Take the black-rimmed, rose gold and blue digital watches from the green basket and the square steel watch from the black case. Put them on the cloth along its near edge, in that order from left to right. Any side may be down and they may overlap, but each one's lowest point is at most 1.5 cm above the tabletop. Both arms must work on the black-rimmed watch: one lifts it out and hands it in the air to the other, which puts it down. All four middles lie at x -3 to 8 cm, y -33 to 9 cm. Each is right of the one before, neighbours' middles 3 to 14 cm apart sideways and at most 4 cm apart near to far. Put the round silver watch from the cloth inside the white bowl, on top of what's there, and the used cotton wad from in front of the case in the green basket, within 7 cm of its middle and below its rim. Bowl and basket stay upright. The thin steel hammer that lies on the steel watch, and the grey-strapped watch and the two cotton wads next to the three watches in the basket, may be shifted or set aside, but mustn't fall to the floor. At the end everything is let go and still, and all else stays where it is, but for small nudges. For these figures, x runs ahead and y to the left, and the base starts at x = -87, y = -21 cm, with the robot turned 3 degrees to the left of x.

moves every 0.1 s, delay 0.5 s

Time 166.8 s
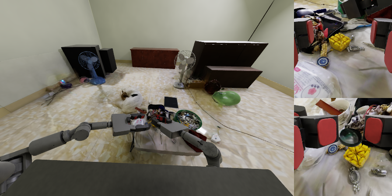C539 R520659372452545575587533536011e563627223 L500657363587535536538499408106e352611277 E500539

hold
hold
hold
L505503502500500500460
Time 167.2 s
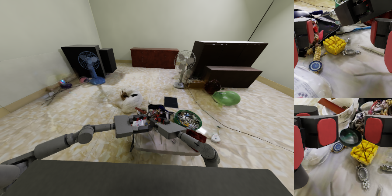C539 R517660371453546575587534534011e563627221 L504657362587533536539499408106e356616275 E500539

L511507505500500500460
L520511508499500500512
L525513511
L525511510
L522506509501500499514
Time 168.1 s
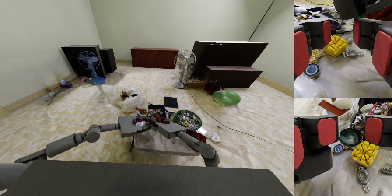C539 R517658372453545576587535534011e563627221 L512664365587534536539498408061e364619278 E500539

L502500500500501500469
L502500501500500500485
L502499503500500500492e508505495
L503501502500500500493e509505496
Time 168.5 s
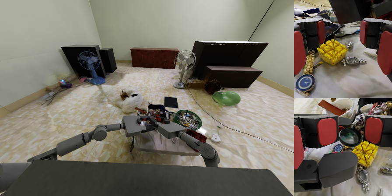C539 R518659372453545576587535534011e563627221 L519666368587533536539499408058e372622280 E500539

L502500501500500500493
hold
hold
hold
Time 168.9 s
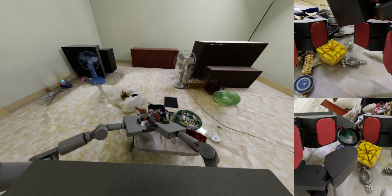C539 R516658371452545575587535535012e563627221 L520666368587534536539498408020e374622280 E500539

R500499500500500500540
R500498500500500500540
R501495500500500500540e518509503
R502493499500500500521e523512505
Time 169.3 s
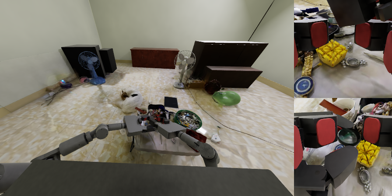C539 R517658371452545576587535535012e563627221 L520666369587534536539498408019e375623280 E500539

R504489499501499500532 L500499500500500500495
R506488499500499500517 L500500500500500500495
R518486505500502500523 L495499498500500500495
R529485512499504500531e521509517 L490498495
R541491520499506500505e528511524 L481499488
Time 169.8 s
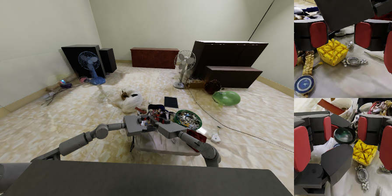C539 R518658371453545576587535534063e566628222 L520667369587534536539498408017e375623280 E500539

R550497527499507499500 L473499481
R553501529499507499500 L477507466501501501495e478506466
R551502529499507500500 L484513454503501502495e484511455
R552505528498507500500 L488517451503501503495
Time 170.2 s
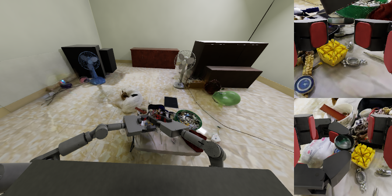C539 R522652372453545576587535533105e570630225 L519666368587534536539498408017e374623278 E500539

R551506528498507500500 L491517453503501503495
R551507529499506500500 L493518465
R551509528499506500500 L495520475501501501495
R552509528499507500500 L498522487
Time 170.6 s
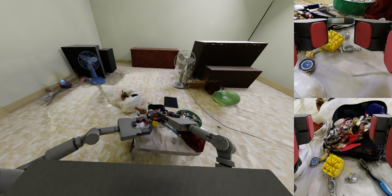C539 R543652382461547579591535524106e580634234 L509667359587534536539500408017e365624269 E500539

R551509528499506500500 L499524495
R544508525499505500500e507495521 L499519499
R538506522499505500500e502494519 L499512501
R525504515500503500500 L500505501500500500540
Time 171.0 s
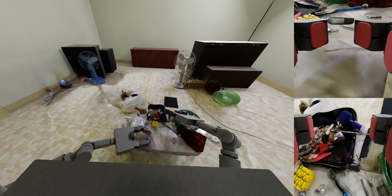C539 R565655393469549581592536514106e586634243 L506675341587535536537504407017e361627254 E500539

R515503509500502500500 L500499501500500500540
R507501504 L500495501500500500540
R502499501 L500493500500500500516
L500487500500500500540
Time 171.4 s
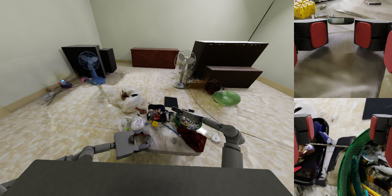C539 R586660403476550583593536505106e592633251 L505684339586535536536505407017e358626256 E500539

L500482499500500500540
L498482500500500500529
L496484499500500500510
L487473501
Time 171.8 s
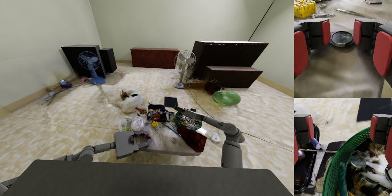C539 R591661406478550584593536503106e593632254 L505684339586535536536505407058e358625256 E500539

L479463502500499501500
L465467505498496504500
L454475507497494506500e433430540
L447476509497492506500e434413545
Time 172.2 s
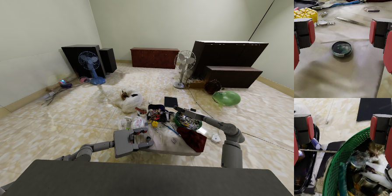C539 R591661406478550584593536503106e593632254 L505676339587535536536505407106e358626253 E500539

L441471506498493507500e438398543
L436468501497493507500e443383540
L431467496496494507500e448373533
L436473492496495507500e458384522
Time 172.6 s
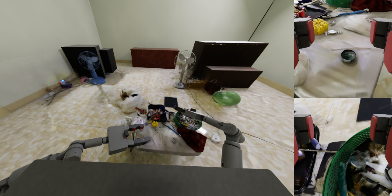C539 R591661406478550584593536503106e593632254 L495665341584538538540503408106e349619254 E500539

L442480490496496507500e467398512
L454489489496497506500e478423505
L468496490497498505500e487450501
L485500495499499504500e495477499
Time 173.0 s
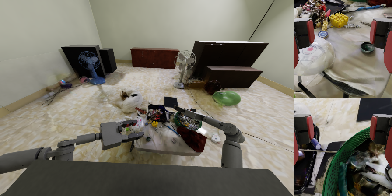C539 R591661406478550584593536503106e593632254 L481659349578543545548505412106e335599265 E500539

L497499499
Re499504503
Re499508504
R500502500e500511504
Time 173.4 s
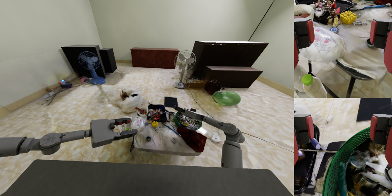C539 R591661406478550584593536503106e593632254 L467653348574548547551504414106e327576270 E500539

R500503500e500513504
R500503500e500513505
R500502500e500513505
Re500513505
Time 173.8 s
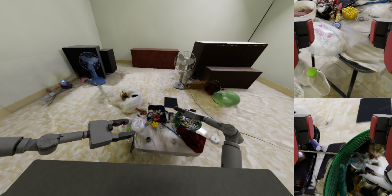C538 R592661408478550584593535503106e594631255 L465655348573550547552505415106e327572270 E500539

Re500512505
Re500512506
R496506499
R492511498
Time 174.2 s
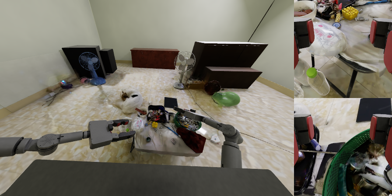C538 R592662408478550584593535503106e594631254 L465655348573550547552505415106e327572270 E500539

R489517496
R488521496
R491519497
R496514499
R500511500
R500509500
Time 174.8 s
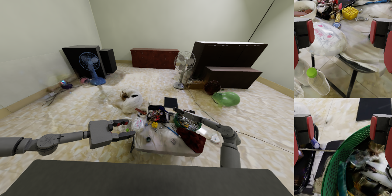C538 R591666407479550584593536503106e592631253 L465655348573550547552505415106e327572270 E500539

R500505500
hold
R500500498
R499500495500499500500
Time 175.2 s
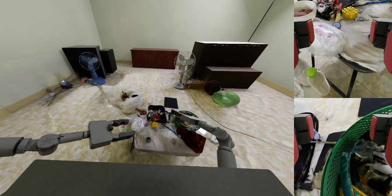C538 R586673406478550584593535503106e590632250 L465655348573550547552505415106e327572270 E500539

R498500490500498500500
R496500487500497500500
R497500487500497500500e499500494
R497500486500497500500e499500494
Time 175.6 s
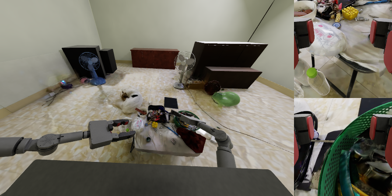C538 R586674407478550584593536504106e590632249 L465655348573550547552505415106e327572270 E500539

R497499486500497500500
R496499486500496500500
R498500490
R499500493
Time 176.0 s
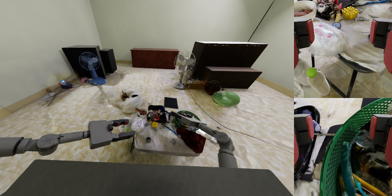C538 R585676402475550583593536506106e591633246 L465655348573550547552505415106e327572270 E500539

R499499496
hold
R500493500
R500487500
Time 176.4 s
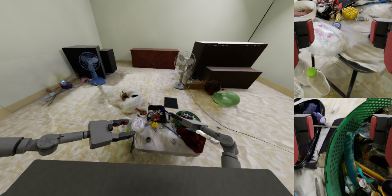C538 R583675397471550582593536511106e592633243 L465655348573550547552505415106e327572270 E500539

R504484501501496498500
R509482501502493496500
R518488502505488492500
R523496503508484489500e537496516
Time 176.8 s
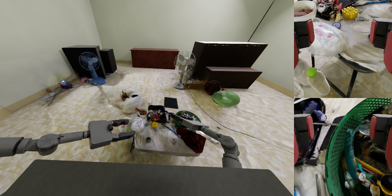C538 R583675395471550581593536511106e592634242 L465655348573550547552505415106e327572270 E500539

R526498503509482488500e540493519
R526497503509481488500
R524496504508483489500
R521496504507486490500
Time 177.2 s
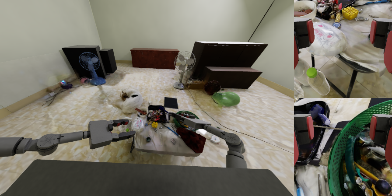C538 R585669395467550580593531520106e598633245 L465655348573550547552505415106e327572270 E500539

R515497502505491493500
R509498501503494496500
R504499501501497499500
hold
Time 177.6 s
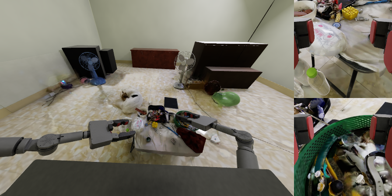C538 R596670395455548575588511546106e614631252 L465655348573550547552505415106e327572270 E500539

hold
hold
hold
R499502501501500501460
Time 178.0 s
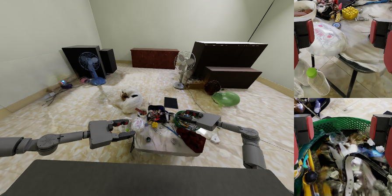C538 R601669396450548572582500557106e623627258 L465655348573550547552505415106e327572270 E500539

R498505503502500502460
R496509505503500502509
R494512507504500503491
R493515508504500503500
R494517509503501503519
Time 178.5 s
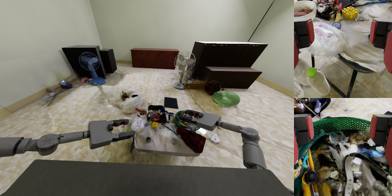C538 R601669396449547572582500558076e623627258 L465655348573550547552505415106e327572270 E500539

R496518506502501502500
R497516505502500501506
R498513502501500501510
R499510501
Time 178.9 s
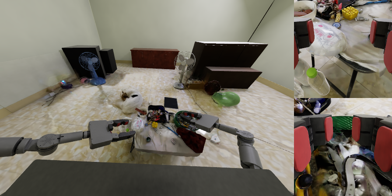C538 R599674399448542574581499558055e622627259 L465655348573550547552505415106e327572270 E500539

R501507500500500500460
R501504500499500500460
R500502500499500500496
R500502500500500500479
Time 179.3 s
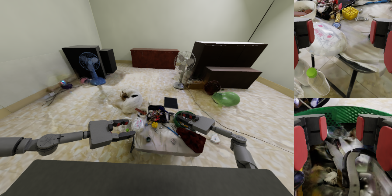C538 R598680401447538576582499557062e620626261 L465655348573550547552505415106e327572270 E500539

R499503499
R500502499
hold
R500501500
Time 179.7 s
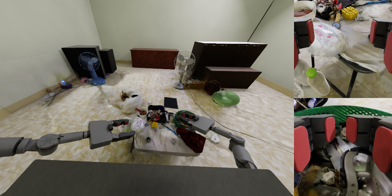C538 R598681402447537576582500557012e620626262 L465655348573550547552505415106e327572270 E500539

hold
R500501500
R500497500
R500493500
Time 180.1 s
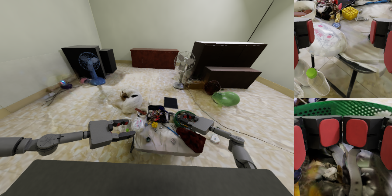C538 R598683402447537576582500557001e620626262 L465655348573550547552505415106e327572270 E500539

R500487499
R501481498
R501482497
R501484497
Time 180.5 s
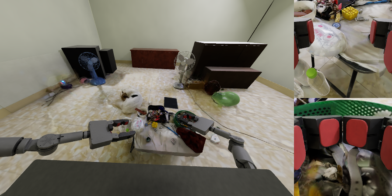C538 R598683402447537576582500557001e620626262 L465655348573550547552505415106e327572270 E500539

R501491499
R500498500
hold
hold
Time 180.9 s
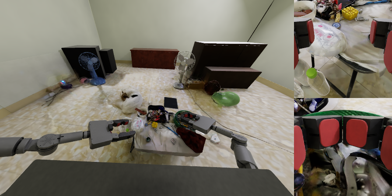C538 R599677402447537576582500557001e620626261 L465655348573550547552505415106e327572270 E500539

hold
R499495500498499498540
R498491500497499497540
R497490499496499497540
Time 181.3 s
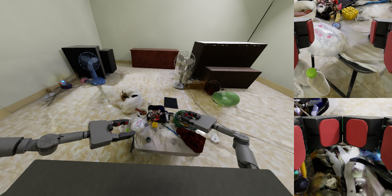C538 R599674401447537576582500557001e620627260 L465655348573550547552505415106e327572270 E500539

R497489500496499497540
R499494500498499499540
R500499500500500500534
R500500500500500500537
R500500500500500500510
hold
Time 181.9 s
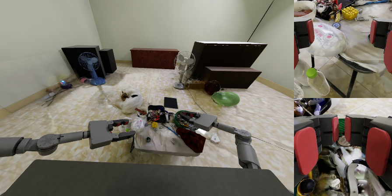C538 R597671401447543573581501558055e621626261 L465655348573550547552505415106e327572270 E500539

hold
hold
hold
R499503502501500501487
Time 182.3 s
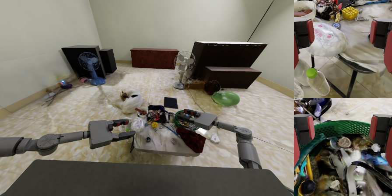C538 R597671401447544573581500559106e622626261 L465655348573550547552505415106e327572270 E500539

R498507505503500502487
R498511507504499504490
R497514508505499505479
R498511508504500503491
R498510506503500502510
R498511503
R499510502
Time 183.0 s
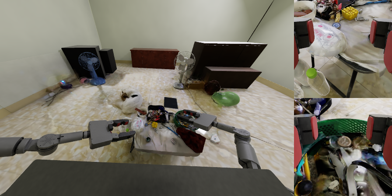C538 R597674401446542573580500559088e621626262 L465655348573550547552505415106e327572270 E500539

R499510502500500500505
R500508501500500500494
R500504501500500500514
hold
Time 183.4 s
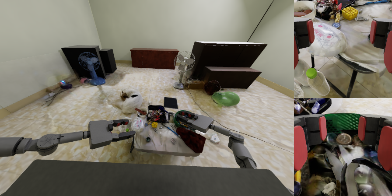C538 R595679404444535575580500560062e622624266 L465655348573550547552505415106e327572270 E500539

R501500500500501500505
hold
hold
R500499500500500500513
